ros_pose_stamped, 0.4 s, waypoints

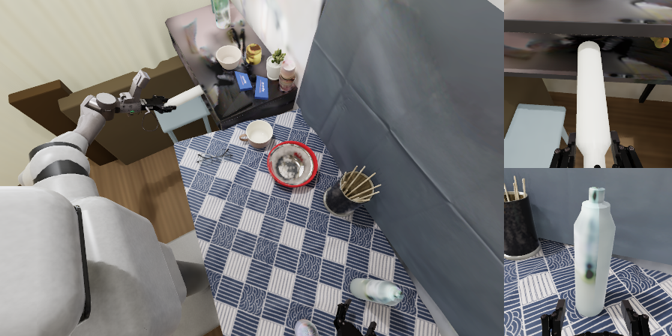R 451 -331 106, 90 31 -31, 33 -94 0, 70. L 240 667 2, 83 8 -55, 11 -99 1, 42. Camera 245 -99 849, 19 35 -92, 89 -46 0
right_pose: {position: {x: 0.4514, y: -0.3311, z: 0.1062}, orientation: {x: -0.798, y: -0.135, z: -0.579, w: 0.097}}
right_gripper: {position: 0.0702}
left_pose: {position: {x: 0.2404, y: 0.6665, z: 0.0023}, orientation: {x: -0.878, y: -0.048, z: -0.475, w: 0.022}}
left_gripper: {position: 0.0418}

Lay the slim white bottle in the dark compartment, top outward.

right_pose: {position: {x: 0.4690, y: -0.3256, z: 0.0968}, orientation: {x: -0.798, y: -0.136, z: -0.579, w: 0.097}}
left_pose: {position: {x: 0.3993, y: 0.6849, z: -0.0151}, orientation: {x: -0.878, y: -0.049, z: -0.475, w: 0.025}}
left_gripper: {position: 0.0000}
